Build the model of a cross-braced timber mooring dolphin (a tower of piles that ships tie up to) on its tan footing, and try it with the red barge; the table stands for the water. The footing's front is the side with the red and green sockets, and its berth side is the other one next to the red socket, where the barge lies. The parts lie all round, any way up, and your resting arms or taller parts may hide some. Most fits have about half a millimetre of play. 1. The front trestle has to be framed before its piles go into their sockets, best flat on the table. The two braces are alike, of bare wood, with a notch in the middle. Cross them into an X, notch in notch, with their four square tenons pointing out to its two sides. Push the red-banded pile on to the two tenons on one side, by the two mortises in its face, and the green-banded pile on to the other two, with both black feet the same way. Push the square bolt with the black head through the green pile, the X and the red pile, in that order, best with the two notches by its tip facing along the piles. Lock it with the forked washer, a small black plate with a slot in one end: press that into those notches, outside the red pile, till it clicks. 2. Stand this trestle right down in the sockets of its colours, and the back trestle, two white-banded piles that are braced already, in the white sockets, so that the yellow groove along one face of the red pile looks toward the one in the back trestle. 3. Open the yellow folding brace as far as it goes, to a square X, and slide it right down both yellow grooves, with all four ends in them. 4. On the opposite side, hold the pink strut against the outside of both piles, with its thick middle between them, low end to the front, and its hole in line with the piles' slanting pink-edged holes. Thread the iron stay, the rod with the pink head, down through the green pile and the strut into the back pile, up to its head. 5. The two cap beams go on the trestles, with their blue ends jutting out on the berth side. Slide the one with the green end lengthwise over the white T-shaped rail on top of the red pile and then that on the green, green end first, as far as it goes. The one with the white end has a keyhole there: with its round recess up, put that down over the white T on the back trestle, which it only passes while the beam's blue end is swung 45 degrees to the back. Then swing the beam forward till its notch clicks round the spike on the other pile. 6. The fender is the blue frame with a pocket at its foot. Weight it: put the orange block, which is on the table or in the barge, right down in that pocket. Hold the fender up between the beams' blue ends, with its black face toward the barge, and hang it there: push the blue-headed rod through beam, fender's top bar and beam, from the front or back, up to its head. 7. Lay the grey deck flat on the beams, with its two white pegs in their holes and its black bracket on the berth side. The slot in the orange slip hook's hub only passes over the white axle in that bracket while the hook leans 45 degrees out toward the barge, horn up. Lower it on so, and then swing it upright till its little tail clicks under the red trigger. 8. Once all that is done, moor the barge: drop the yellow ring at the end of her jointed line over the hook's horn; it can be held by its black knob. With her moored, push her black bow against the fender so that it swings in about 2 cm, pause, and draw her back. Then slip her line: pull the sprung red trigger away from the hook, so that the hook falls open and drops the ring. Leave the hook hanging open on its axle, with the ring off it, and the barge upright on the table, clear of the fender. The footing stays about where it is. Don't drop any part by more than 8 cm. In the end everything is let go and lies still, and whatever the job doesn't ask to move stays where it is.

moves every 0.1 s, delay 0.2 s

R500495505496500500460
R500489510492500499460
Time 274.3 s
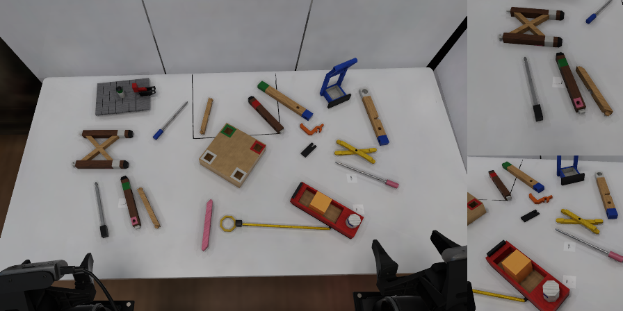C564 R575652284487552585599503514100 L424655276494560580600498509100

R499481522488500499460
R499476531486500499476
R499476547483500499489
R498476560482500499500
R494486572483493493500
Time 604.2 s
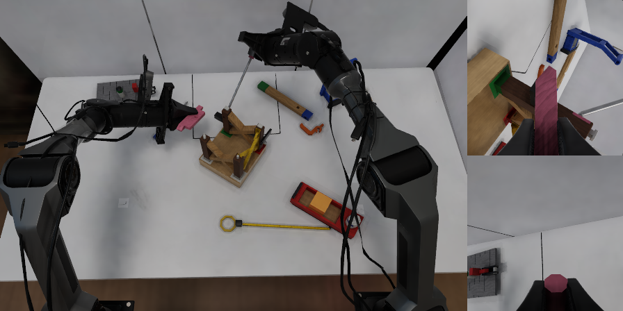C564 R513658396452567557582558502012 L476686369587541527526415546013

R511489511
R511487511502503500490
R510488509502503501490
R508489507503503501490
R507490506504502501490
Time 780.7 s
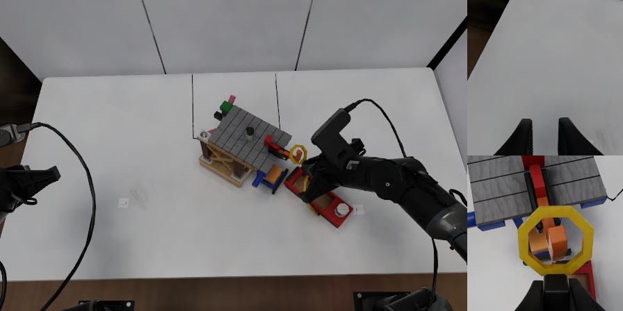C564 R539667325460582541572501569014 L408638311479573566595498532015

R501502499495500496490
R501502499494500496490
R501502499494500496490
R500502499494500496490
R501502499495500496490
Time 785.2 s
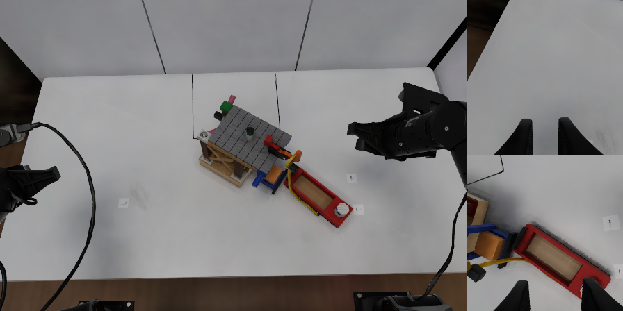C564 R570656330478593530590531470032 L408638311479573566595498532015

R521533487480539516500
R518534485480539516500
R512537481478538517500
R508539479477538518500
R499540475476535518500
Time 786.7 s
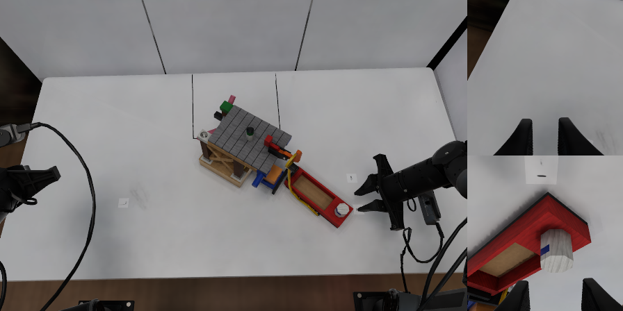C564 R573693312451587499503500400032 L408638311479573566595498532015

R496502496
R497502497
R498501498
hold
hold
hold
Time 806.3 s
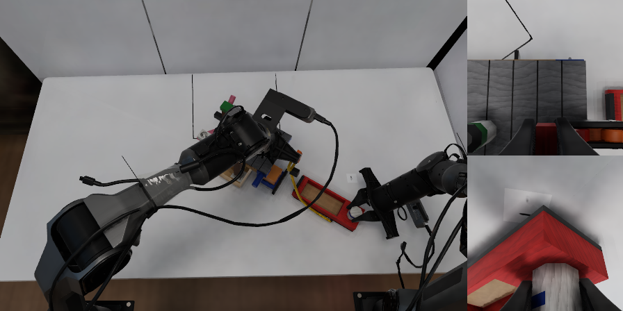C564 R572706308450586490519500402027 L520666340527587541584500446012

L500500500500500500506
hold
hold
hold
L498499501
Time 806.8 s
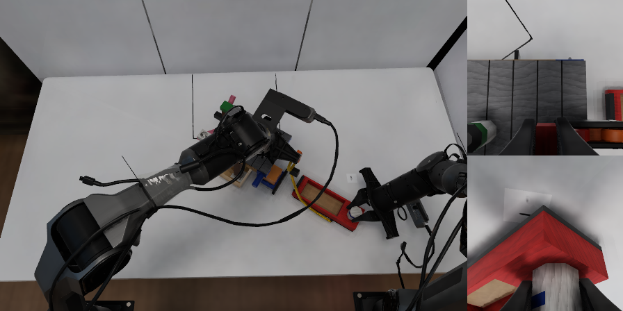C564 R572706308450586490519500402027 L520666340527587541584500446012

L497499502
L496499503
L495499503
L494499504
L493499504
L494499503
L495500502
L495499502
L495500502
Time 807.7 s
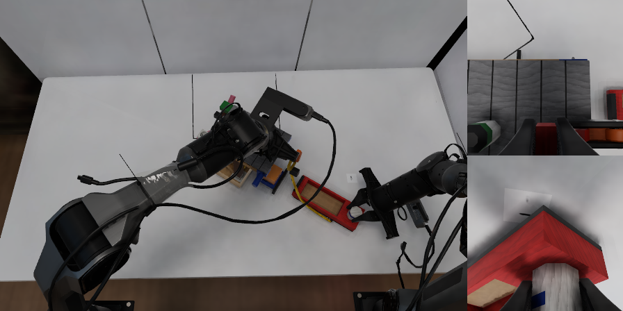C564 R572706308450586490519500402027 L520666341527587541584499446012

L496500502
L496499501
L497499501
L498500500
hold
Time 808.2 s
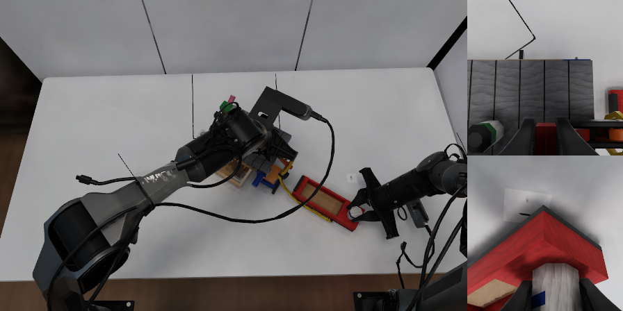C564 R572706308450586490519500402027 L519666341527587541584499446012

hold
hold
hold
hold
hold
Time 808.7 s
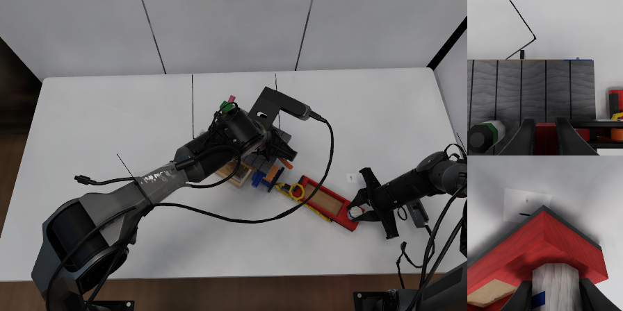C564 R572706308451586490519500402027 L519666341527587541584499446012

hold
hold
hold
hold
hold
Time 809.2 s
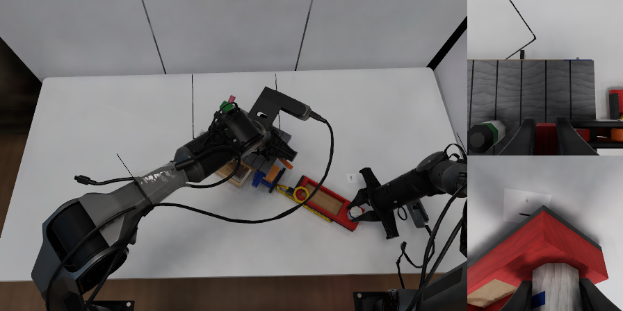C564 R572706308451586490519500402027 L519666341527587541584499446012

hold
L502499499
L504499497
L506499496
L507499496
L506499497
L505499498
L504499499
L504499499
L503499499
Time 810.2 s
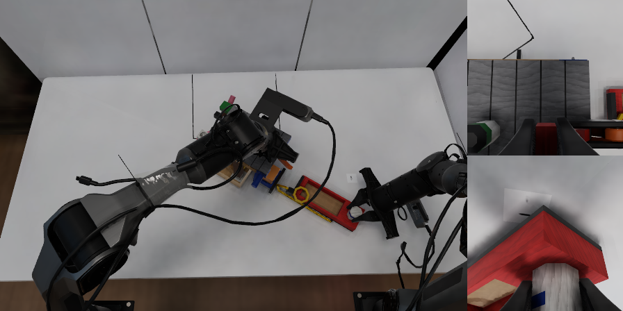C564 R572706308451586490519500402027 L519666340527587541584499446012

L503499499
L503499499
L502499500
hold
hold
R504500497 L501499500500500500522
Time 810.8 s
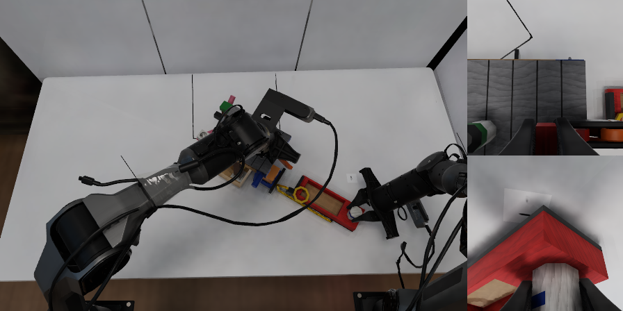C564 R572706308451586490519500402027 L520666340527587541584499446012

R509500494 L501499500500500500522
R512500492 L501500500500500499513
R513500490 L501502499
R513500490 L499497496
R512500490 L497491493
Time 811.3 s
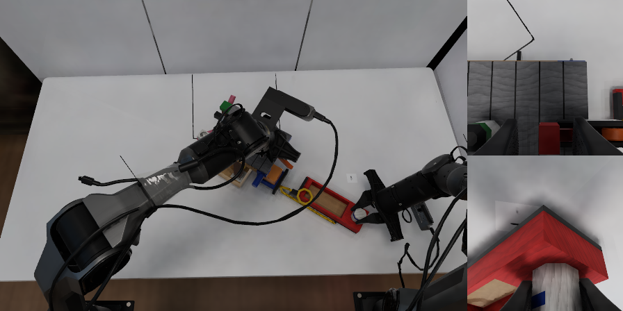C564 R576706307450586490519500402027 L520665340526587541584500446033

R511500491 L496487491
R510500492 L495486490
R508500493 L496489490
R505500495 L497493492
R502500497 L498494493
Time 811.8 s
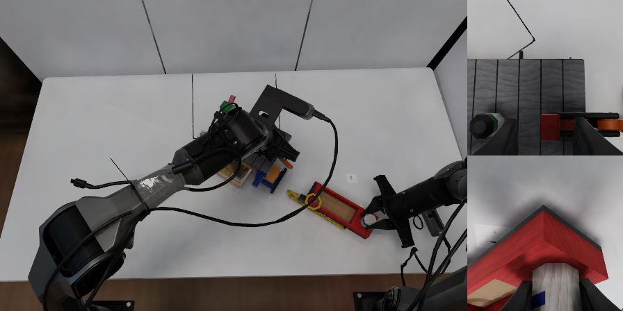C564 R580707304451586490519500402027 L519661339527587542584500446033

R500500498 L498493493
L498492492
L498490492
L499491493499501500500
L499493494
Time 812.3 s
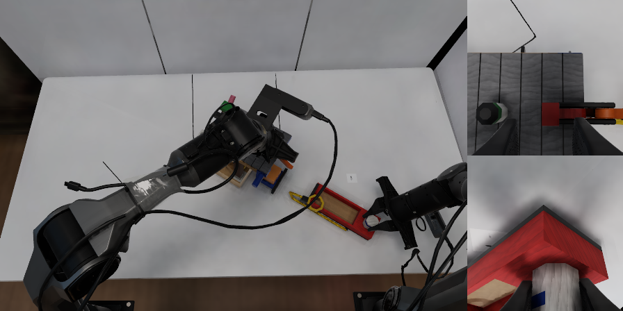C564 R581707303451586490519500402027 L518659337526587542584500446033

L500495496
L501496496
L502496497
L502496497
L501496497
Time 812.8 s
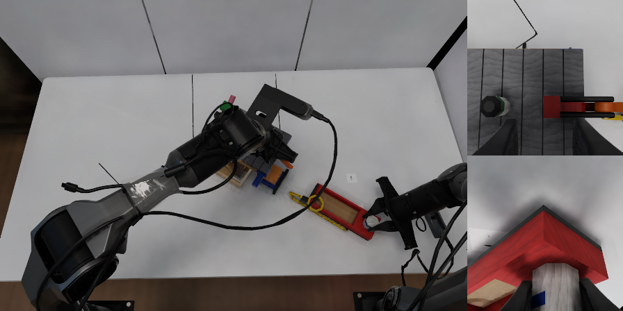C564 R581707303450586490519500402027 L517658337526587541584501447033

L501497498
L501499499
hold
hold
hold
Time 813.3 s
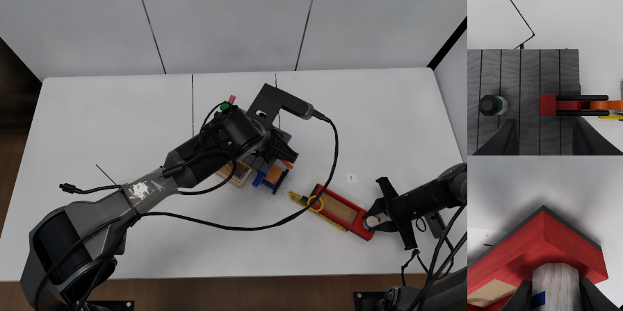C564 R581707303450586490519500402027 L517657336527587541584500446033

hold
hold
hold
hold
hold
hold
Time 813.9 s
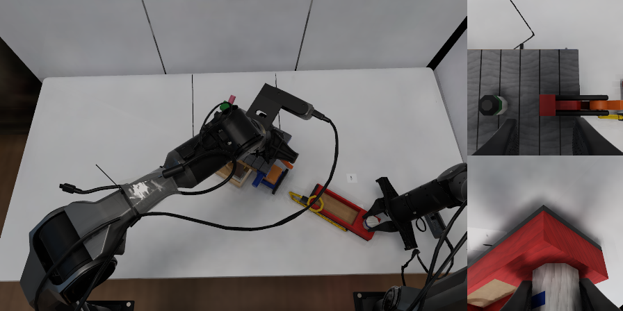C564 R581707303450586490519500402027 L517657336527587541584500446033

hold
hold
hold
hold
hold
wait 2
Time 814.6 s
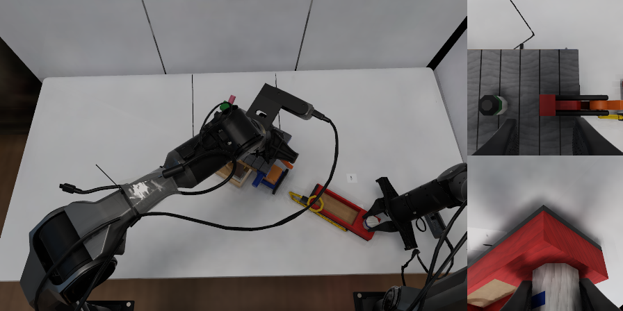C564 R581707303450586490519500402027 L517657336527587541584500446033

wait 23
R500500500499500500520 L488497498499499500500
R500500500499500500520 L476494497
R500500500500500500516 L459490499499496499500
R501501501 L447486502500494499500
R505494502 L435484505501491499500
R509488503 L428484506501490498500
R512482504 L422485504502488498500
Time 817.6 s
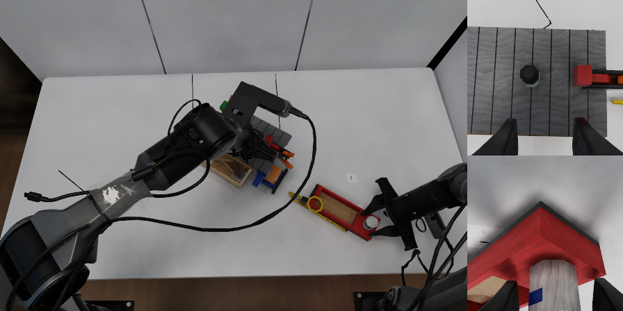C564 R580706302450586489520499402045 L505653335525588541586499449033

R513479504 L419486502502487498500
R518475507504500496500 L418488498503485498500
R522471509507500493500 L419490494503485498500
R528463514514496486500 L419492488504483498500
R532456517519493480500 L419493484505482498500
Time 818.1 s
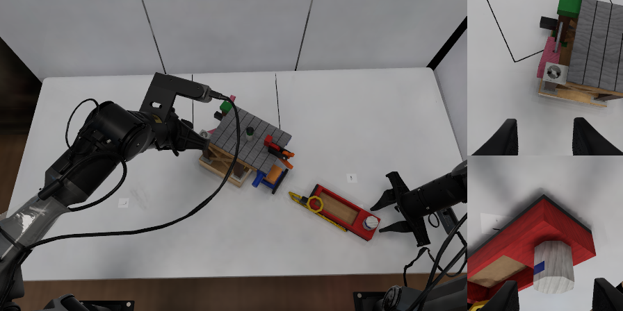C564 R585699304451587491520501402045 L472646335519586548594498467033

R532447517525488474500 L421495479506481498500
R531440515528485470500 L422496475506480498500
R524438512528480468500 L425497470507478499500
R519437511528477467500 L427498467507477500500
R511439509526474466500 L435497467508477501500
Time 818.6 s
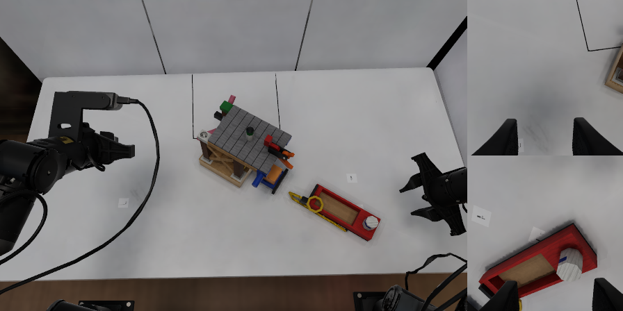C564 R597676309482597518540524411045 L435642325505581559600497497033

R507440509526473466500 L441496469508478502500
R503442508524472467500 L452495475507481502500
R500444509522471467500 L459493480506483503500
R499449510519472469500 L476496488504489502500
R499453512516475471500 L489499495502495501500
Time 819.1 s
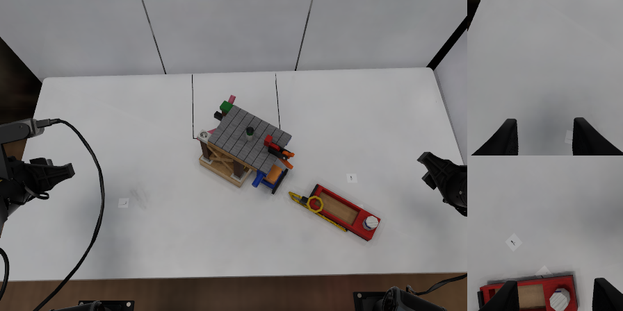C564 R599654310510587548579522443045 L411639312483574565596498527033

R502458516512479476500 L496502498
R505462520510483479500 L497503499
R505472517507489486500 L498503499
R504482512505494492500 L498503499
R502489508504498496500 L499502500
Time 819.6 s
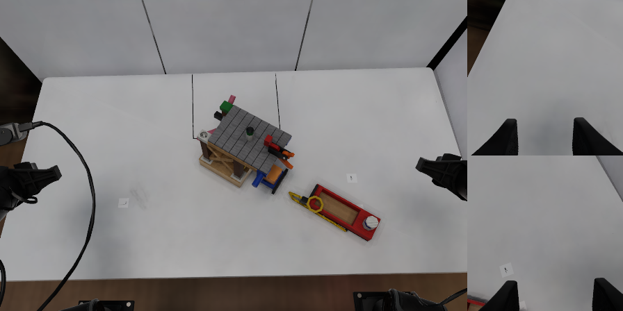C564 R599640314519575563595502469045 L408638311480573565595498531033

R501491507504499497500
R501491507504499498500
R501491507504499498500
R501492505504499499500
R500495504
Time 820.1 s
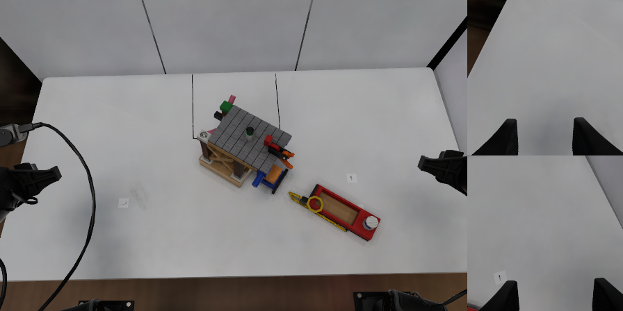C564 R599638315520573565596500471045 L408639311480573565595498531033

R499498502
hold
hold
hold
hold
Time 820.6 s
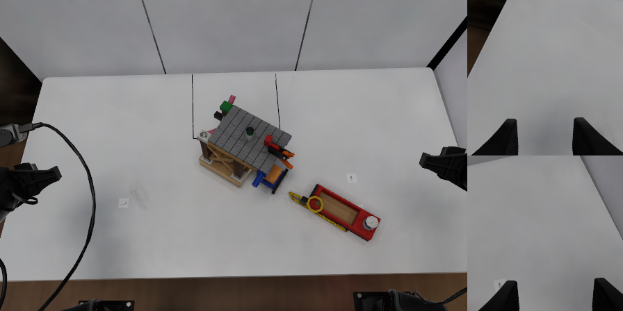C564 R599637316520572567596499472045 L408639311480573565595498531033

hold
hold
hold
hold
hold
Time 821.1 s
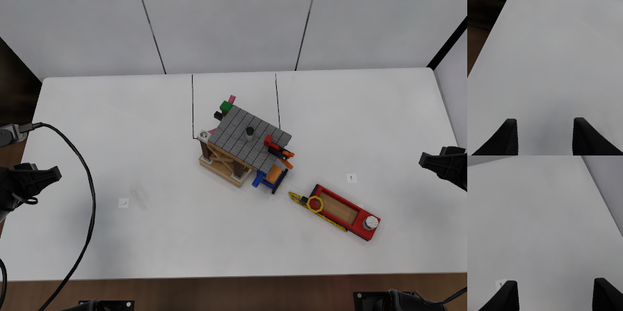C564 R599637316520572567596500472045 L408639311480573565595498531033

hold
hold
hold
hold
hold
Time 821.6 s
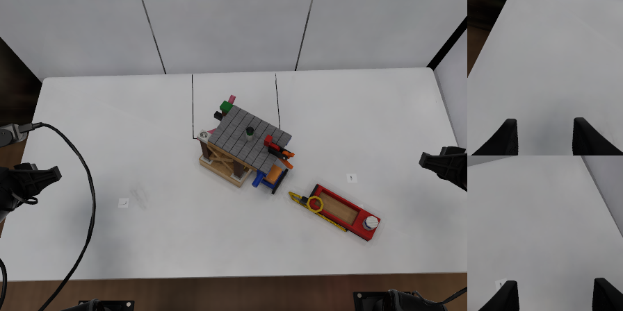C564 R599637316520572567596500472045 L408639311480573565595498531033

hold
hold
hold
hold
hold
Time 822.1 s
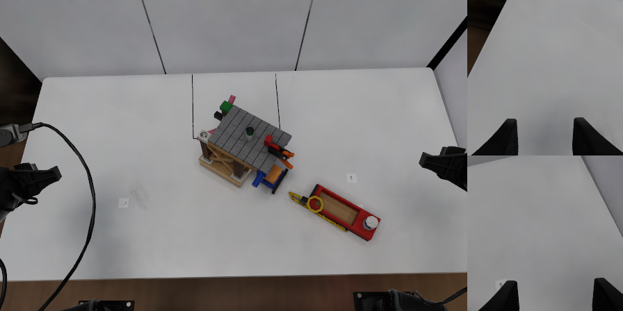C564 R599637316520572567596500472045 L408639311480573565595498531033

done
